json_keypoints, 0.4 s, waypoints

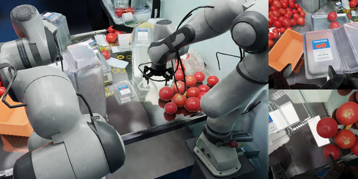R 346 -154 157, 1 2 -100, -39 -92 -2, 88. L 353 350 390, 49 0 -87, -1 -100 -1, 88. Camera -538 251 1007, 70 -22 -68, -31 -95 0
{"right": {"points": [345.4, -156.4, 276.8, 367.3, -104.5, 157.8, 324.9, -204.1, 155.8]}, "left": {"points": [294.6, 350.1, 495.1, 352.5, 296.2, 389.9, 353.9, 404.4, 390.9]}}

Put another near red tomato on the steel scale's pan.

{"right": {"points": [300.9, -198.9, 217.9, 315.9, -160.3, 92.9, 255.0, -248.9, 105.1]}}
